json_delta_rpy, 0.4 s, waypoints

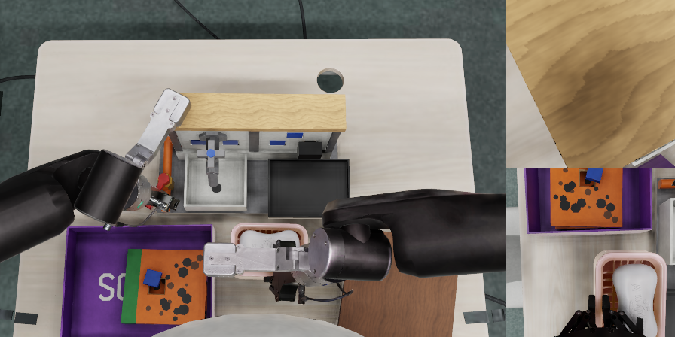R 227 -30 112, 0 34 -94, 100 -3 -1, 9. L 367 161 60, 19 -9 -98, -46 -89 -1, 10. Camera 145 -1 1092, 25 0 -97, -1 -100 0

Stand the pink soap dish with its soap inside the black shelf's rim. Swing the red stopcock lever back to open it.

{"right": {"position": {"x": 49.8, "y": -20.4, "z": 20.0}, "rotation": {"roll": 0.1, "pitch": -0.7, "yaw": -1.3}, "grip": 0.00}, "left": {"position": {"x": -2.1, "y": -6.0, "z": 0.0}, "rotation": {"roll": -0.3, "pitch": 0.3, "yaw": 10.6}, "grip": 0.00}}
